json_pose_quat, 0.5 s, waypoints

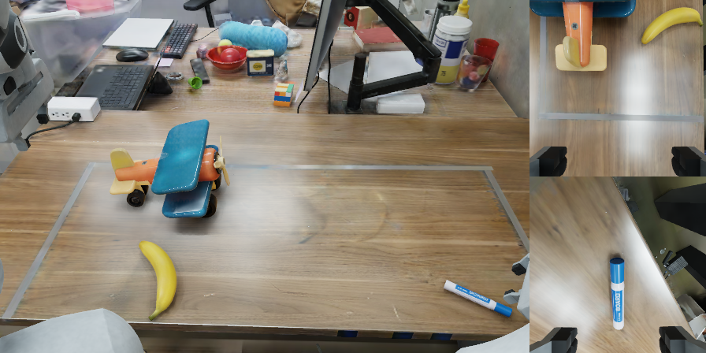R 339 -411 91, 26 42 -87, -85 53 0, 58. L 551 479 254, -1 -3 -100, -100 0 1, 77. Camera -151 19 736, 77 2 -64, 2 -100 0
{"right": {"position": [0.339, -0.411, 0.091], "rotation": [0.224, -0.467, 0.846, 0.124], "gripper": 0.058}, "left": {"position": [0.551, 0.479, 0.254], "rotation": [0.014, 0.705, -0.709, 0.010], "gripper": 0.077}}

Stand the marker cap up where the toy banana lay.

{"right": {"position": [0.358, -0.383, 0.017], "rotation": [0.224, -0.469, 0.845, 0.127], "gripper": 0.059}, "left": {"gripper": 0.078}}
